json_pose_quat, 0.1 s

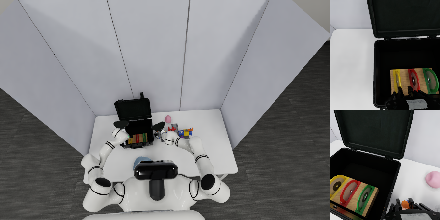R 508 14 116, 56 28 -78, 45 -89 0, 25. L 455 242 149, 37 4 -93, 10 -100 0, 19. Camera -125 -44 1376, 56 -1 -83, -4 -100 -2
{"right": {"position": [0.508, 0.014, 0.116], "rotation": [0.076, -0.919, -0.216, -0.320], "gripper": 0.025}, "left": {"position": [0.455, 0.242, 0.149], "rotation": [0.010, -0.981, -0.048, -0.188], "gripper": 0.019}}

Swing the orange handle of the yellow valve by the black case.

{"right": {"rotation": [0.073, -0.921, -0.214, -0.318], "gripper": 0.013}, "left": {"gripper": 0.020}}
